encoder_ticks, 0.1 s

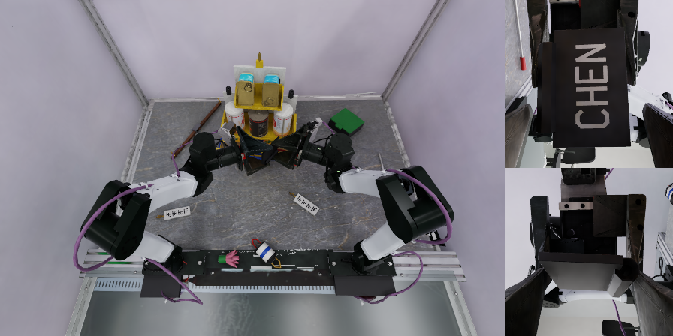R joints 21 94 36 61 -47 97, 306 -30 230, 37 93 4, -6 6 -100, 64. L joints -29 86 39 42 40 -87, 282 -1 237, 36 -93 -7, 5 -6 100, 84. Camera -108 16 857, 49 3 -87, 1 -100 -3
2284,3115,2459,2743,1508,3152,64,1719,3030,2491,2520,2505,1059,84

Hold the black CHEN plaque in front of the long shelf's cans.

2284,3115,2459,2743,1509,3152,24,1721,3031,2490,2522,2504,1057,80
